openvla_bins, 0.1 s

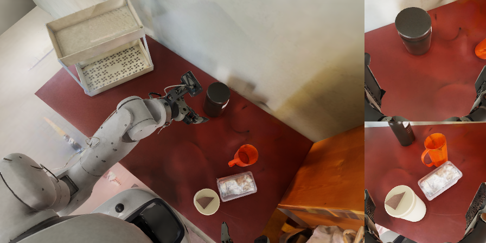R 180 308 639, 21 -78 59, 92 36 14, 121. L 51 -60 749, 70 -21 68, 52 80 -29, 121. Camera 966, 0 -31 -95

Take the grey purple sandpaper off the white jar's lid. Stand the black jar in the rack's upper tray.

120 124 129 130 122 121 255 128 128 128 128 128 128 255
